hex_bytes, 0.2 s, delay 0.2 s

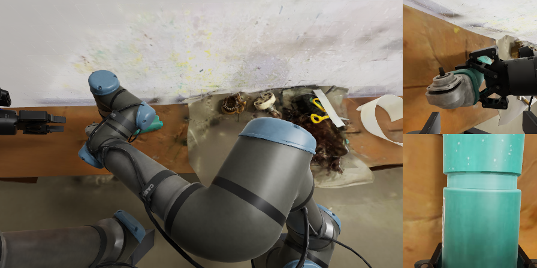R -347 689 265, -25 96 -11, 42 1 -91, 71. L -465 547 234, 74 63 22, 64 -77 4, 88. Camera 759, 1 94 35, 100 -1 0

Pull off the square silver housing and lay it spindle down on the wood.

800800800800800800A5684C6A586D6A3836737000
